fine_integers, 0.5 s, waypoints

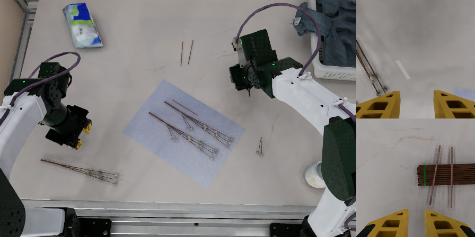R 437 -142 70, 49 15 -86, 30 -95 1, 13. L 239 292 79, -6 -10 -99, 92 -39 -2, 28. Camera 0 -4 856, 35 5 -93, 3 -100 -4
43679,-14195,6988,-29257,-4566,-8087,1284,23914,29203,7938,25758,17046,-1652,2756

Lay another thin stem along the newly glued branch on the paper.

48755,-18088,6293,-29524,-4379,-7321,1326,19618,39494,6876,25106,18374,-363,2814
